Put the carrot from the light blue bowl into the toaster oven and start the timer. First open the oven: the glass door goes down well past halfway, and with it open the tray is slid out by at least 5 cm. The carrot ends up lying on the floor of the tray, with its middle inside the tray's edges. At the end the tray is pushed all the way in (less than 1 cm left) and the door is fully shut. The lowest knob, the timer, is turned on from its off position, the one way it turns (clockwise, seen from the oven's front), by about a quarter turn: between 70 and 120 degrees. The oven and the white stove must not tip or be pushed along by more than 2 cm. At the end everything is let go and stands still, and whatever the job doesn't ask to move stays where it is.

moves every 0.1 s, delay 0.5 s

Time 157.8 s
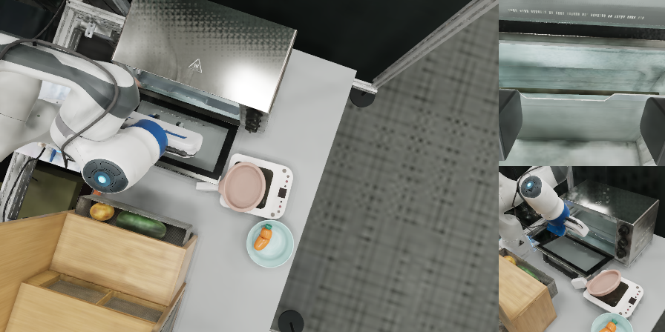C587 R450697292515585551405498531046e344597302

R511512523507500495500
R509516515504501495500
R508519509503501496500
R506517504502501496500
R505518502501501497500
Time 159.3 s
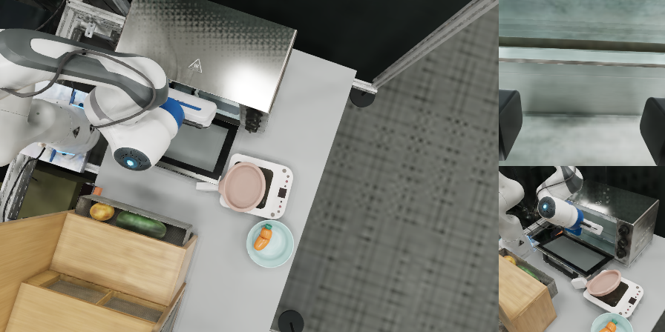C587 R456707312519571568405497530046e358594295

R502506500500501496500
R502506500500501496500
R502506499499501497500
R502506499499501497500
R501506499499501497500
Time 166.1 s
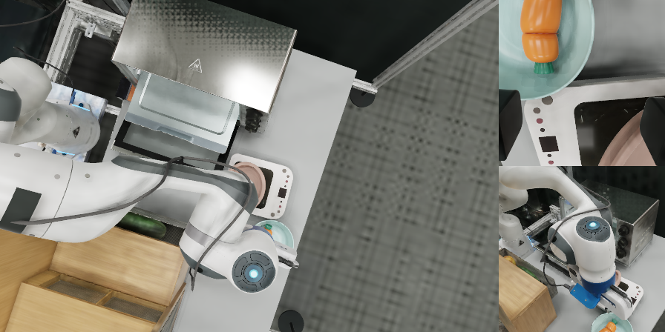C587 R503705216502600503409501541046e400609263

R495490492497502503500
R495491492497502503500
R495492493497502503500
R495492493497502503500
R495492493497502503500
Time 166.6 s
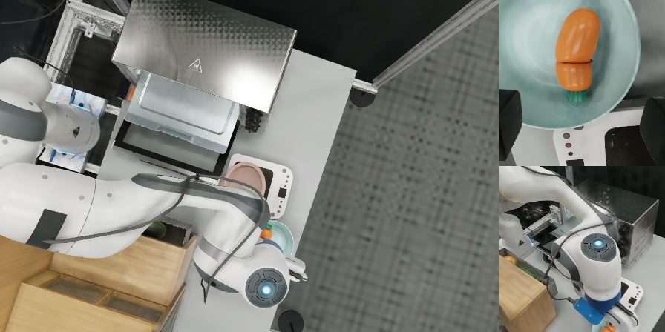C587 R507707211502600503409501541046e405614258

R495492493497502502500
R495492493497502502500
R496492493497502502500
R495493494497502502500
R495493494497503502500
R495494495498503502500
R495494495498503502500
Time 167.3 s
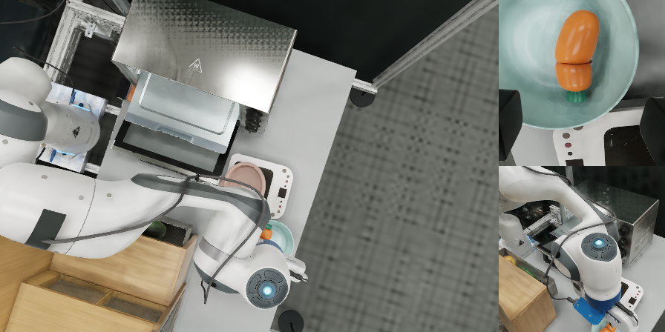C587 R507707211502600503409500541046e405614258

R495494495498502502500
R495494495498502502500
R496494495498502502500
R496493495498502502500
R496493494497502502500
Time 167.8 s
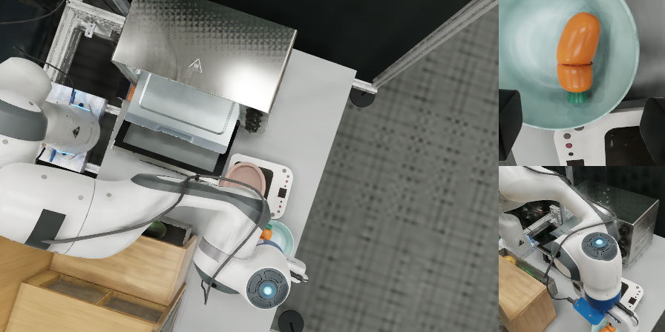C587 R507707211501600502409500541046e405614258

R496494494497502502500
R496494495498502502500
R496494495498503502500
R496494495498503501500
R499505496498504501500
R502516497498506501500
R504530498498507501500
R507539498497507501500
R506532497497505501500
R504529497497504501500
R502523496497504501500
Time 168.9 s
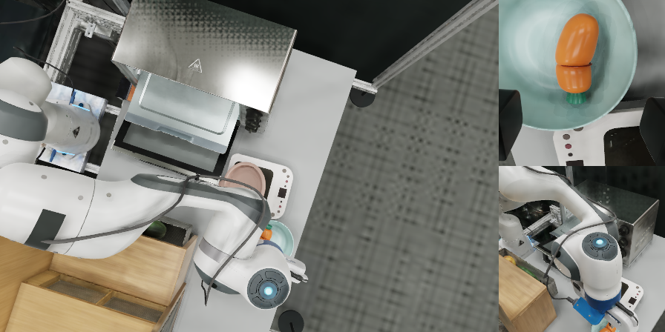C587 R507709211501600503410499543046e406616258

R501514494497503500500
R501512494497503500500
R500511494497503500500
R500511494496502500500
R500509495496502500500
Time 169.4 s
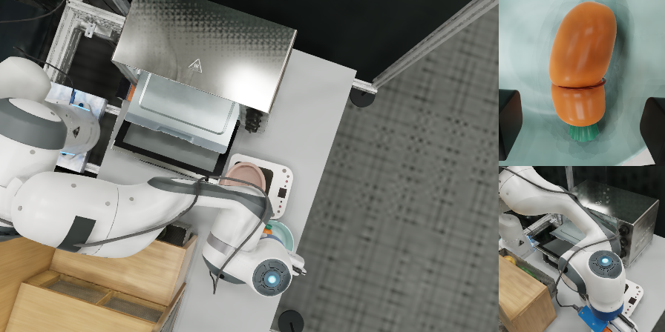C587 R509722212500600503411498546046e410620255

R500508495497502501500
R499508496497502501500
R499507495497502501500
R500507495497502500500
R500507495497503500500
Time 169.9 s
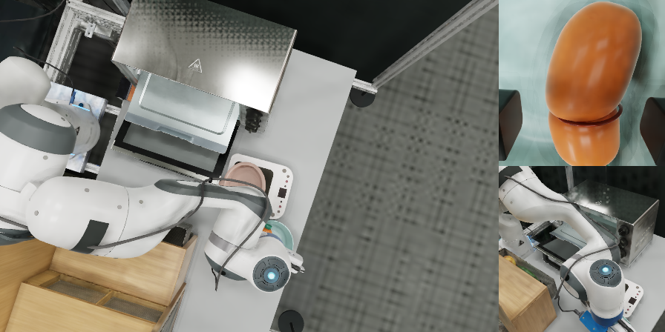C587 R509727212500600503411499547046e412622254

R500504495497502500500
R499501495497502500500
R499499495497502501500
R499498495497502501500
R499498495497502501500
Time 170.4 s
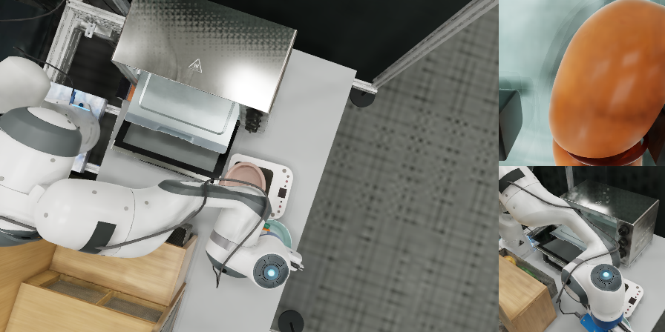C587 R509731212500600503412499547046e413624254

R499498495497502501500
R499498495497502501500
R499498496497502500500
R500498497
R500498499
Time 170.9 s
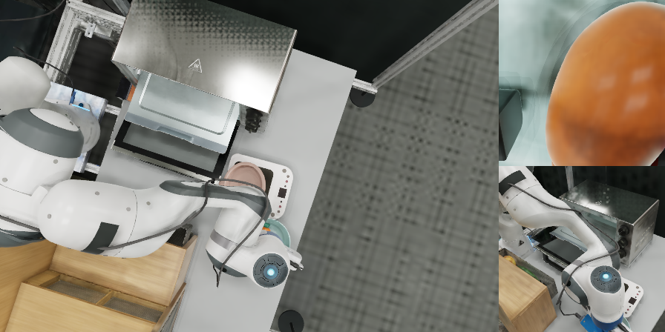C587 R509731212500600503412499547046e413624254

hold
hold
hold
hold
hold
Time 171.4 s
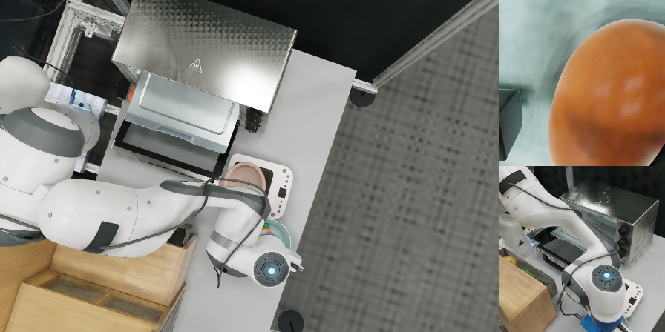C587 R509731211500600501412499548046e413624254

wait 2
R498499500
R498499500
R498499500
R498499501
R499499501
R499499501
R499499501
R499499501
R498499501500500500460
R498499501500500500460
R498499501500500500468
R498499501500500500468
R498499501500500500469
R498486501
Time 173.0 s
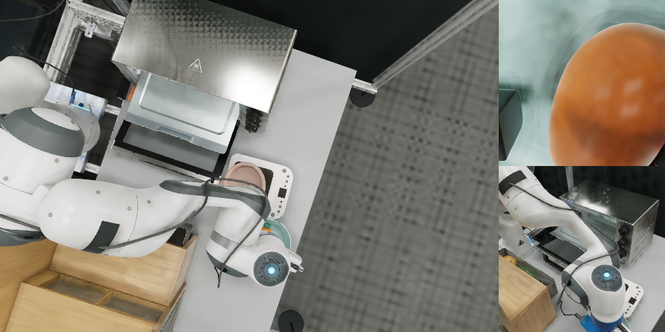C587 R509731210500600500413500549033e413624254

R498472501
R498451501
R497434502
R493423510
R489419518502498501490
R480431536503497501490
R470445551504495500490
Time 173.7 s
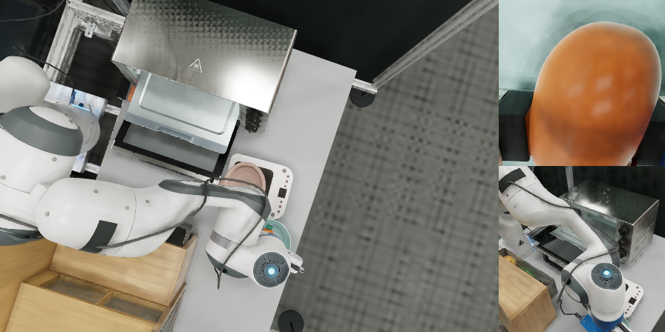C587 R509725209501600499413501549032e411620256

R460462564504494500490
R453471570504493500490
R448477572504492500490
R447479572504492499490
R447483571505492498490
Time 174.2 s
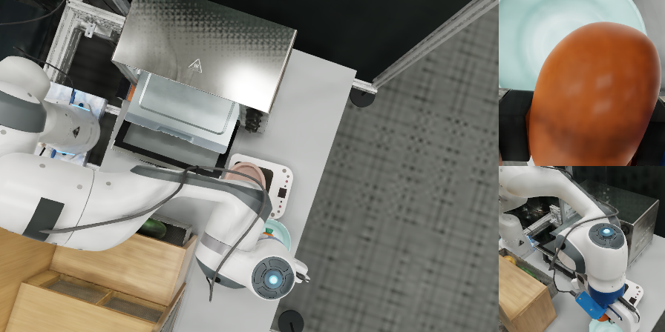C587 R505698217500600497412502547032e400609265

R447487570505493497490
R448492569506493497490
R448496568506493496490
R449500568506494496490
R449502567507494495490
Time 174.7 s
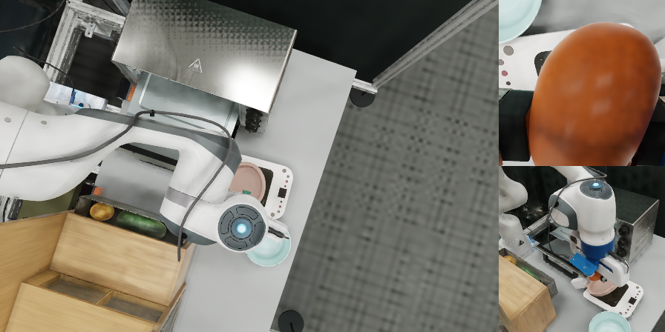C587 R489691243499600500409499542032e384599281

R450503567507494495490
R450503566507494494490
R452503564506494494490
R454502561506494494490
R463508550505495494490
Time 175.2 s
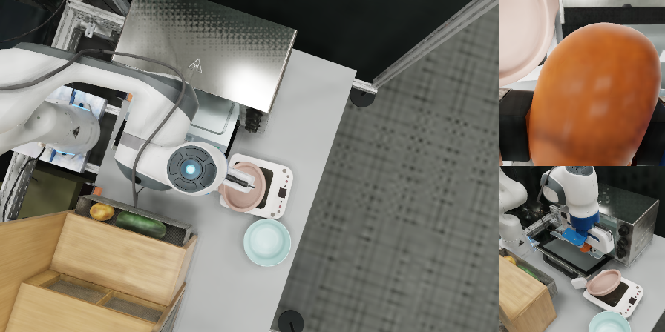C587 R471691268500600507407497537032e365595295

R472514540504496494490
R484519526503497495490
R493521516502497496490
R500521510502497497490
R504520508503497498490
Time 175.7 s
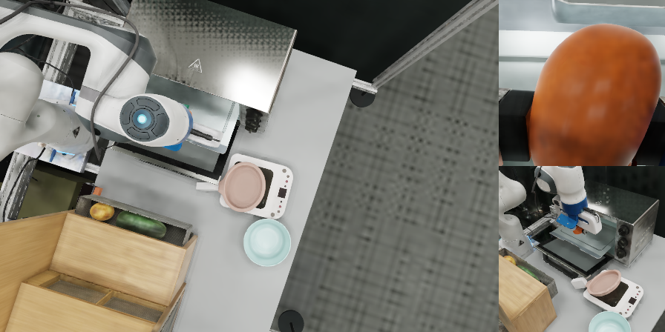C587 R455695291502599514406497534032e349596304

R507521509503497499490
R509523510504497499490
R510518510504497499490
R509512509504497500490
R508505508504497500490
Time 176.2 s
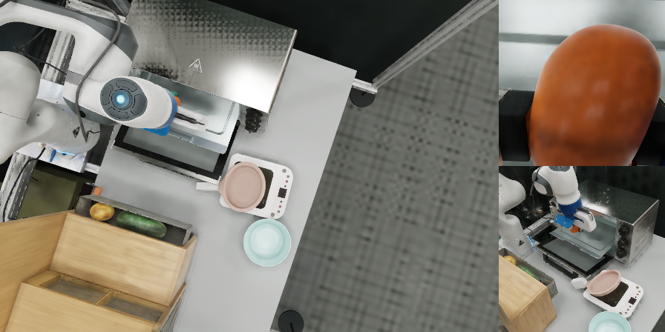C587 R450703295505599513406500533032e344597306

R508501507504497499490
R509499507504497499490
R509499507504497499490
R509499507504497499490
R509499507504497499490
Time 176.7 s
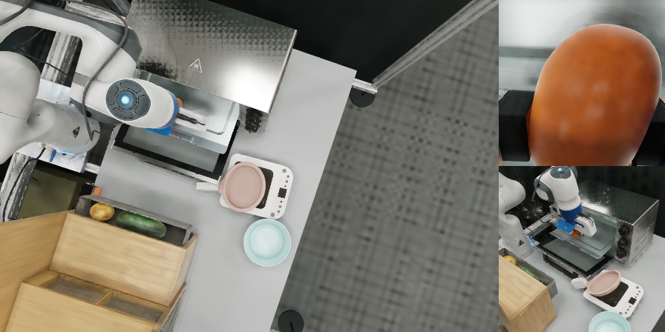C587 R450709296505599513406500534032e347597305

R509499507504497499490
R508500506503497499490
R507500504502498500490
R505501502
R503501501
R502501500
hold
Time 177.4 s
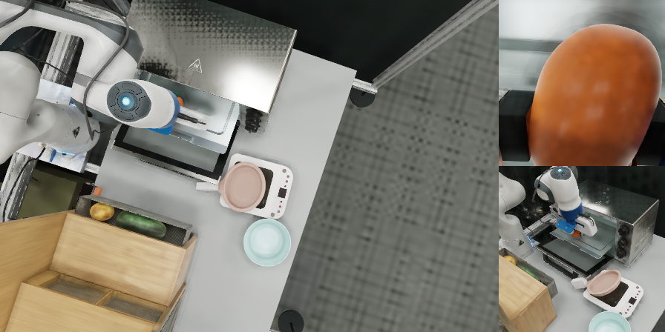C587 R451708297506599515405500532032e348596304

hold
hold
hold
hold
hold
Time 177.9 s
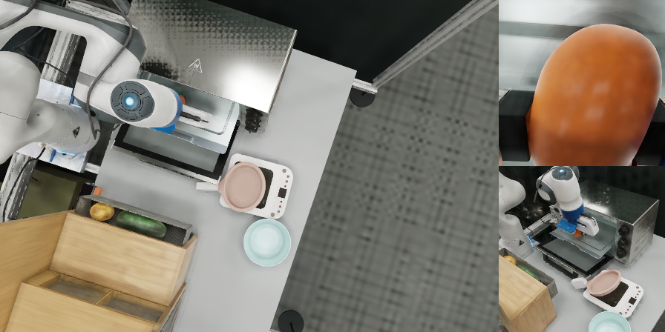C587 R452708298505599516405500531032e350596304

hold
hold
hold
hold
hold
R500499500500500500523
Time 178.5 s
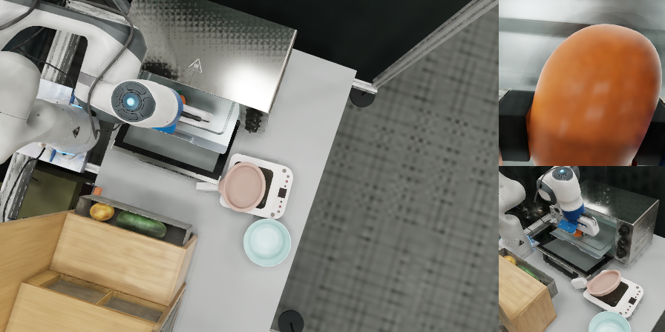C587 R452709298505599516405500531032e350596304

R500499500500500500523
R500499500500500500518
hold
hold
hold
hold
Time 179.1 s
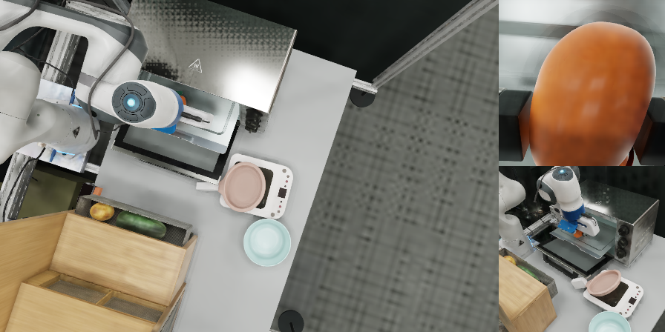C587 R452708298505599516405500531052e350596304

R498489496
R496479492
R492475479503500499500
R486473466506500497500
R484478466505500497500
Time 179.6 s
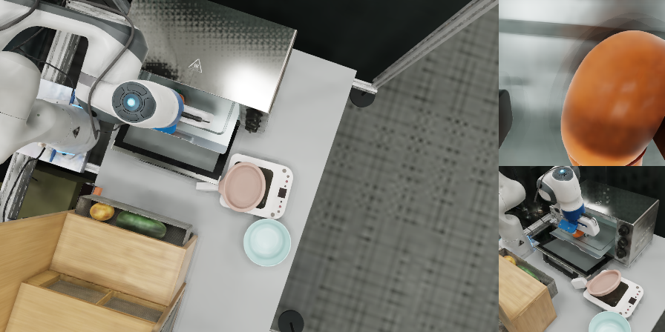C587 R453708298505599516405500531053e350596304

R480484463507500496500
R478491464509500496500
R477495464510500496500
R477507466511500495500
R478516470511500495500
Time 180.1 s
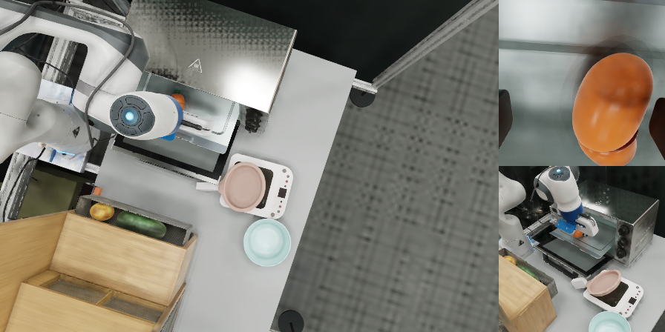C587 R452703289506597522405499531053e348596303

R483529483509500497500
R489538494508500498500
R498535507505500500500
R503528517
R505517521
